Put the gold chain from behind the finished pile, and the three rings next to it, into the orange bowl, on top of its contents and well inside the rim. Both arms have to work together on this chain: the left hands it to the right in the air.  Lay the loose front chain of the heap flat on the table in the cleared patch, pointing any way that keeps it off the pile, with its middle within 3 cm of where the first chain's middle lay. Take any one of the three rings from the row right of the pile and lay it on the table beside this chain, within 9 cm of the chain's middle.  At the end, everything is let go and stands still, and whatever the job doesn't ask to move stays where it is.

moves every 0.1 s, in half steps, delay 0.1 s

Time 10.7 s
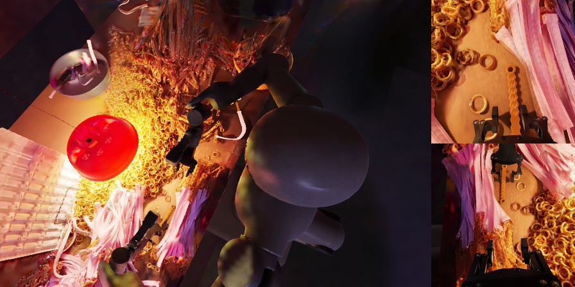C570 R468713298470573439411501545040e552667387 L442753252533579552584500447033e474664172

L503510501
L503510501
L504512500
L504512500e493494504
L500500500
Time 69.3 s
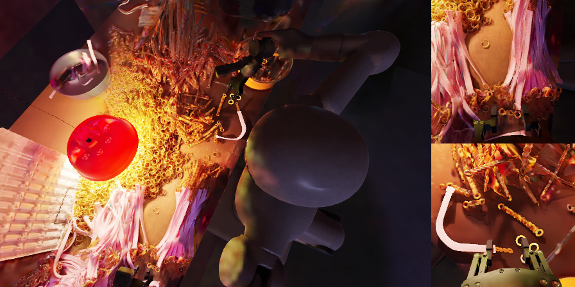C570 R518716389460590485465501594041e616630376 L438712210513582556598499479035e499623157

R453510442500490500500
R454508444500492500500
R454508444500492500500
R454508444500492500500
R453506442501492502500
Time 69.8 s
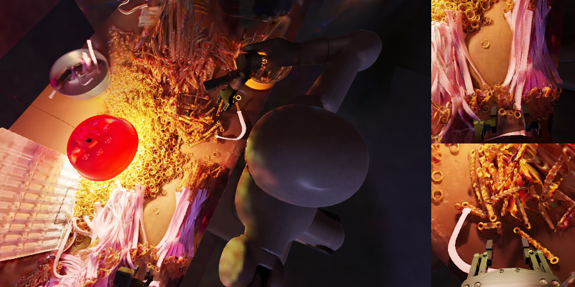C570 R506719374462591482459501591041e608636382 L438712210513582556598499479035e499623157

R454506441501492502500
R454506441500492500500
R455506443500492500500
R455506443500492500500
R457506442500492500500
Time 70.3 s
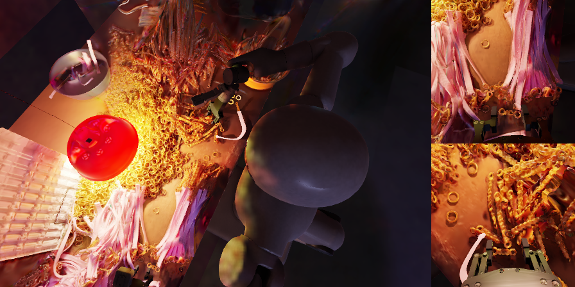C570 R496721361463591480454501589041e597643388 L438712210513582556598499479035e499623157

R456506440501494502500
R456506440501494502500
R459506438500492500500
R461506440502494499500
R461506440502496499500
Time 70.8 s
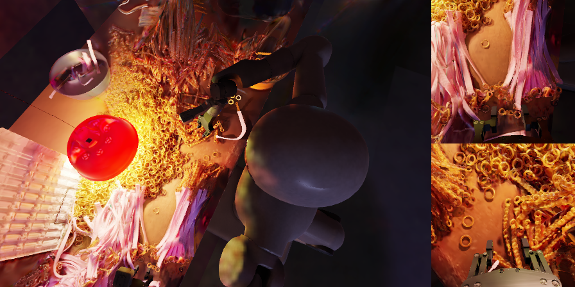C570 R484723345464591478449500586041e580653392 L438712210513582556598499479035e499623157

R459506438500494500500
R461508440
R463508440500496500500
R464506438
R462506439499496498500
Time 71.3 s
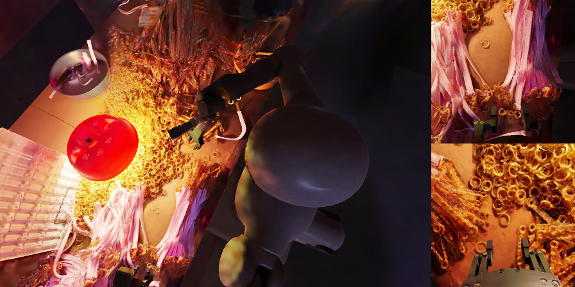C570 R474725329465591478446500584041e562662390 L438712210513582556598499479035e499623157

R462506439e427506484
R463506440500496500500e428498483
R458502444
R461502440501496502500
R462504439e431494472
